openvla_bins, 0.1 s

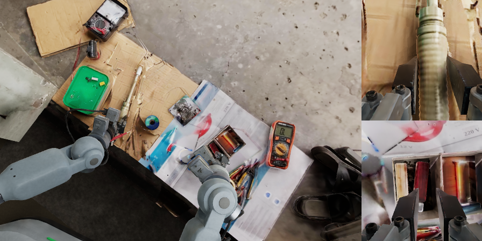R 112 114 1032, 9 -25 96, 74 -63 -23, 18. L -228 -20 1206, 18 -40 90, 95 31 -6, 27. Camera 1198, 0 -19 -98

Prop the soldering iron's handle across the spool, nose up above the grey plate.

128 128 128 128 128 128 44 128 129 128 128 128 128 0
